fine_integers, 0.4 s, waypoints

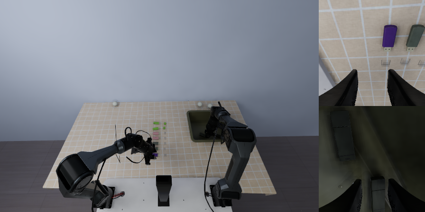R 339 -321 34, -16 1 -99, -88 45 15, 33. L 188 44 84, -2 -39 -92, 100 -4 -1, 33. Camera -70 9 866, 62 0 -78, -1 -100 -1
33891,-32058,3421,15718,-25598,-1418,3340,18799,4405,8425,20452,19715,-4178,3278

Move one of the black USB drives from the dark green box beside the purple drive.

33595,-32215,1921,15884,-25465,-1448,3440,18798,4405,8425,20437,19739,-4175,3390
